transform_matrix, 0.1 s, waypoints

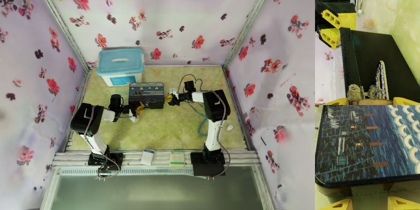R 383 -70 67, 6 93 -36, 100 -5 4, 23. L 316 94 81, 27 -92 -29, -29 21 -93, 29. Camera -165 -3 950, 50 -1 -87, -1 -100 0
right matrix: -0.022 0.998 0.061 0.383 0.363 -0.049 0.931 -0.070 0.932 0.042 -0.361 0.067; gripper: 0.023
left matrix: -0.919 -0.286 0.271 0.316 -0.337 0.214 -0.917 0.094 0.204 -0.934 -0.293 0.081; gripper: 0.029

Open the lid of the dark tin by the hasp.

right matrix: -0.031 0.999 -0.030 0.364 0.318 0.039 0.947 -0.049 0.948 0.020 -0.319 0.072
left matrix: -0.975 -0.156 0.159 0.305 -0.194 0.242 -0.951 0.067 0.110 -0.958 -0.266 0.096; gripper: 0.020
